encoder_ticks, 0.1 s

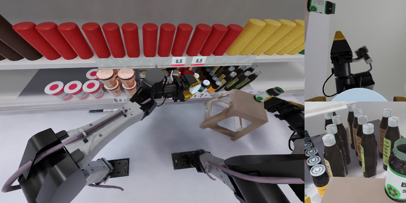R joints -79 78 62 -6 -55 -15, 205 -572 273, 91 -35 -21, -37 -92 -7, 70. L joints -43 98 69 34 44 -102, 278 -192 303, 4 -100 6, 14 6 99, 44. Camera 77 11 572, 48 -8 -87, -9 -100 4
1148,2941,2751,1979,1417,1874,70,1554,3161,2836,2430,2550,885,44

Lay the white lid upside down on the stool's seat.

1171,2836,2641,2039,1398,1939,70,1554,3161,2836,2430,2550,886,34
